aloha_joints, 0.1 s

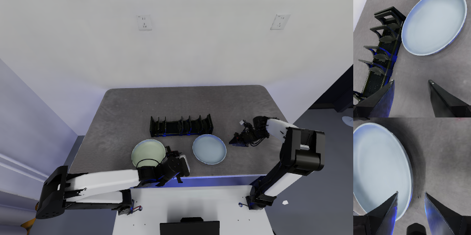R joints -13 96 58 -53 -39 -14, 287 -260 66, 10 61 -79, 2 -79 -61, 29. L joints -72 63 31 -8 -31 27, 178 38 144, 68 -48 -56, -72 -29 -62, 40. Camera -114 59 799, 64 -1 -77, -3 -100 -2
[-1.257, 1.106, 0.549, -0.136, -0.542, 0.475, 0.49, -0.220, 1.675, 1.005, -0.921, -0.677, -0.246, 0.35]

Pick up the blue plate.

[-1.327, 1.305, 0.765, -0.290, -0.556, 0.596, 0.38, -0.211, 1.771, 1.092, -1.045, -0.666, -0.295, 0.32]
